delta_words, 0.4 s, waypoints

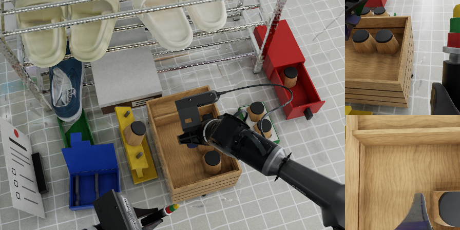R 71 828 367, -15 89 44, 96 2 28, 56. L -38 766 149, 74 52 42, 41 15 -90, 16. Camera 997, 0 90 44, 100 0 0

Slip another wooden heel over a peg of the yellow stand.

R right 13 down 8 near 1 tipaway 1 cw 1 tipright 1 close 1 L right 0 close 16
